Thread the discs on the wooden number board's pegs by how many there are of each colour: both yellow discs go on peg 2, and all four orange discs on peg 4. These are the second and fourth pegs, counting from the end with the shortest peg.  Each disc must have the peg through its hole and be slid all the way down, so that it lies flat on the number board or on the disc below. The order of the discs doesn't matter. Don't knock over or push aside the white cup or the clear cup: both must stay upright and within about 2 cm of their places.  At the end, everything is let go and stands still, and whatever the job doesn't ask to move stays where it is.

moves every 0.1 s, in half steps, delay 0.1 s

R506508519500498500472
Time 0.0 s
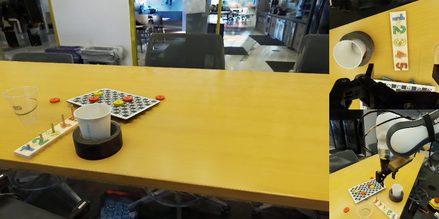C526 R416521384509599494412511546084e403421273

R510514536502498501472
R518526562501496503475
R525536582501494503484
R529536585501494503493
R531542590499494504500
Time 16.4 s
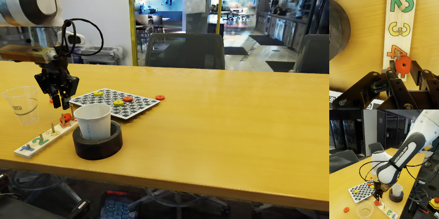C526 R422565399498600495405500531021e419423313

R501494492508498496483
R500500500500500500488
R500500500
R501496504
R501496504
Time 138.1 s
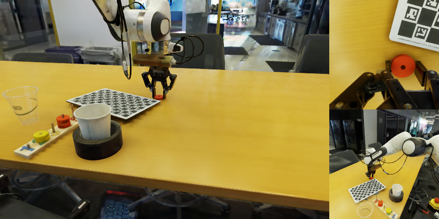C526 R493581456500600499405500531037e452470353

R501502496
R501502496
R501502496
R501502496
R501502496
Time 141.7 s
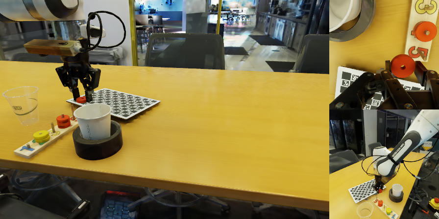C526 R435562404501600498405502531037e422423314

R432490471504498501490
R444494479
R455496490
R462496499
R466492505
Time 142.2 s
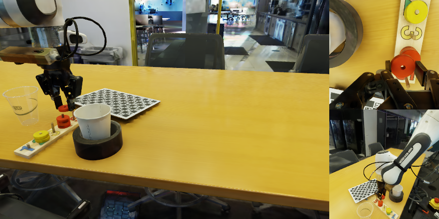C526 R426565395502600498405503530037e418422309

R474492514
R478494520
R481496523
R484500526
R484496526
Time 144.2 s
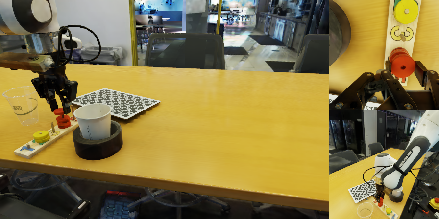C526 R422568397501600500405500530037e418422312

R501498496
R501496496
R501496498
hold
hold
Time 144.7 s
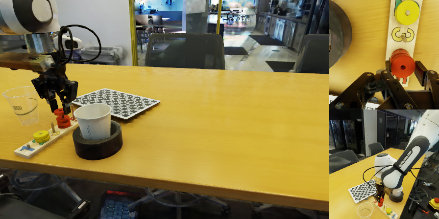C526 R422568397501600499405501530037e418422312

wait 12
R501506496
R501510496
R501512496
R501514498
R502514501
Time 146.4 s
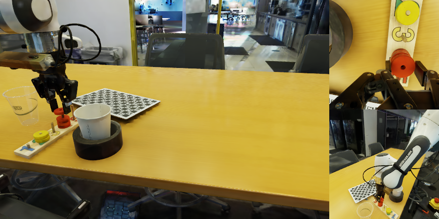C526 R422567397501600499405501530037e418422311

R502512501
R501512503
R501512504
R502512505
R502512507
R501512509
R500510511
R500510511
R500510511
R500510511
R500510511
R500508513
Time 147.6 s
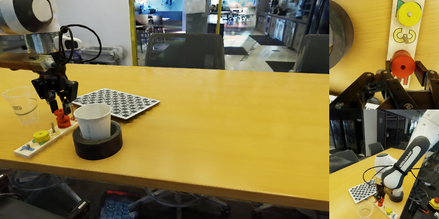C526 R422568396501600499404502529037e418422312

R500506513
R500504511
R502502507
hold
hold
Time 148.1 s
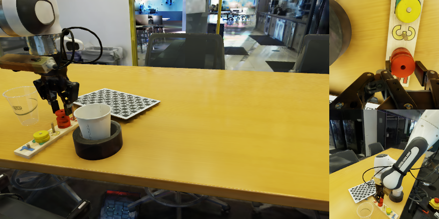C526 R422569398501600499405501530037e419423313

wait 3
R497500497
R497504497
R497508497
R494512498
R495514496
R495514496
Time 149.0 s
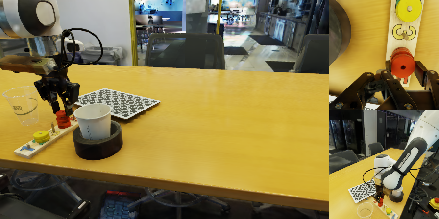C526 R422570398501600500405501530037e420423314

R495510496
R497506497
R497502497
hold
hold
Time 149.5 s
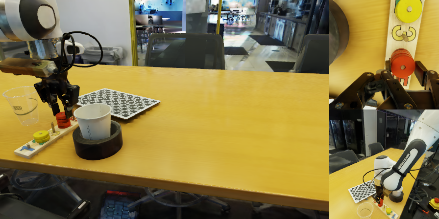C526 R422571398501600499405501530037e420424315

hold
hold
hold
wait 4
R501500498502500501515
R501498498502500501515
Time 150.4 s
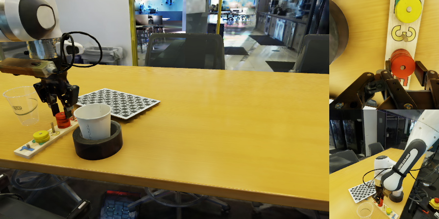C526 R422571398501600499405501530037e420424315

R501492498502500501515
R501484498500500500509
R502466501
R500448500
R501428498
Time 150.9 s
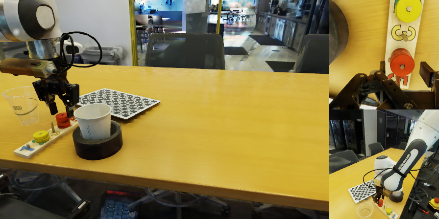C526 R422571398501600501405501531052e420423314

R498414493
R496412492497496501532
R496416492497496501532
R494432493497494501529
R494448493495494502520
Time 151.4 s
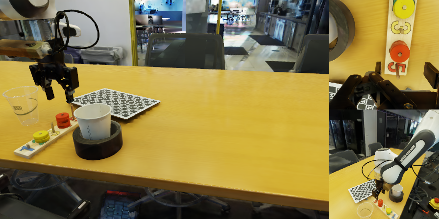C526 R423559398502600502405501532068e415421306

R492468493495494502512
R493480495494496504500
R492486497496496505500
R492488497496496505500
R492488497496496505500
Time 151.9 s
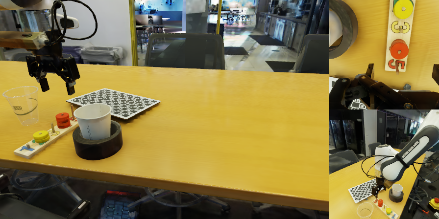C526 R423555398502600502405501532084e413420302

R492488497497496503500
R494488498497496503500
R497490501
R500494500
hold
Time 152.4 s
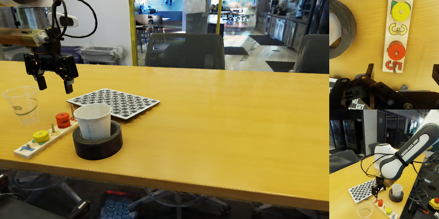C526 R421554398500600501405500530084e413420301

R504502499
R504502499
hold
hold
hold
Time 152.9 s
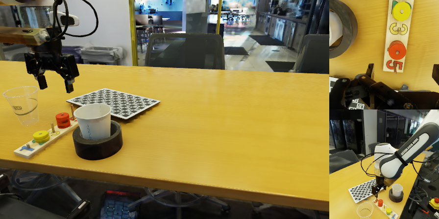C526 R422553398500600500405500530084e413420301

hold
hold
hold
hold
hold
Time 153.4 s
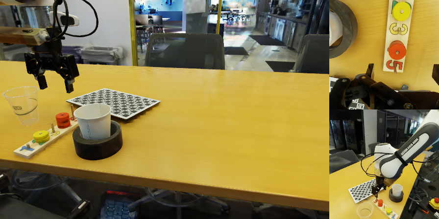C526 R422553398500600500405500530084e413420301

hold
hold
hold
hold
hold
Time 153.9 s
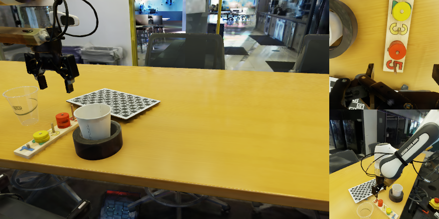C526 R422553398500600500405500530084e413420301

hold
hold
hold
hold
hold
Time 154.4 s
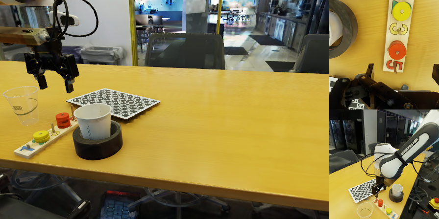C526 R422553398500600500405500530084e413420301

done
